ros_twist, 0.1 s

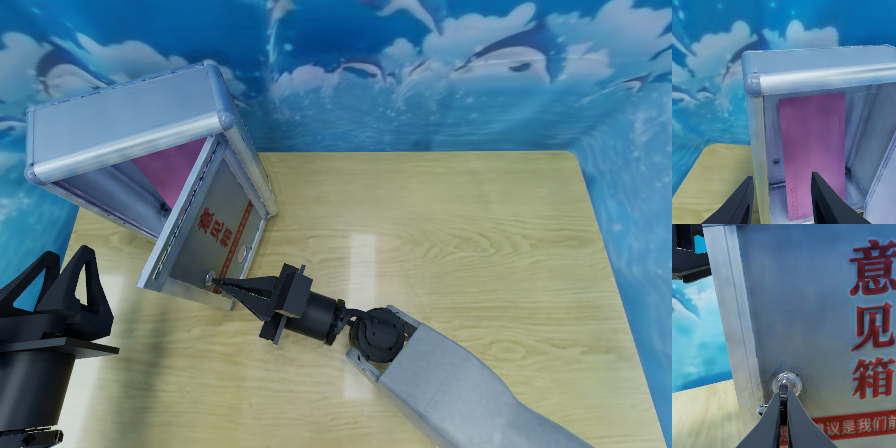R 479 143 138, 30 94 18, 95 -28 -11, 4. L 487 267 247, 98 10 -15, 10 -99 0, 35. Camera 414 -7 548, 34 1 -94, 0 -100 -2

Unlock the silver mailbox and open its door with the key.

right_twist: {linear: {x: 0.009, y: -0.123, z: 0.004}, angular: {x: -0.01, y: 0.00, z: 0.89}}
right_gripper: {position: 0.000}
left_twist: {linear: {x: -0.031, y: -0.060, z: -0.250}, angular: {x: 0.01, y: -0.01, z: 0.16}}
left_gripper: {position: 0.055}
